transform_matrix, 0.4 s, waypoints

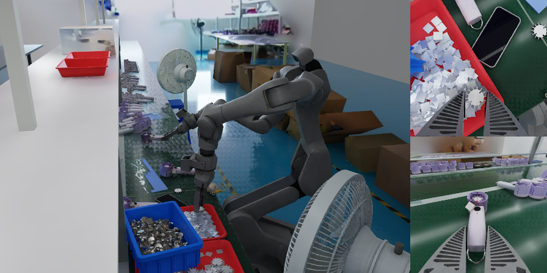R 509 -502 56, 83 -14 -54, -17 -99 0, 42. L 295 290 47, 12 -5 -99, -34 -94 0, 43. Base. Camera 285 1575 816, -1 -94 -34, -100 1 0
right matrix: 0.531 -0.168 0.831 0.509 -0.094 -0.986 -0.139 -0.502 0.842 -0.004 -0.539 0.056; gripper: 0.042
left matrix: 0.931 -0.344 0.121 0.295 -0.340 -0.939 -0.048 0.290 0.130 0.003 -0.992 0.047; gripper: 0.043
base: 0.000 0.000 0.000

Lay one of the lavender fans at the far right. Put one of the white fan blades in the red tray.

right matrix: 0.531 -0.168 0.831 0.564 -0.094 -0.986 -0.139 -0.591 0.842 -0.004 -0.539 0.053; gripper: 0.035
left matrix: 0.930 -0.344 0.129 0.295 -0.341 -0.939 -0.045 0.290 0.137 -0.003 -0.991 0.045; gripper: 0.036
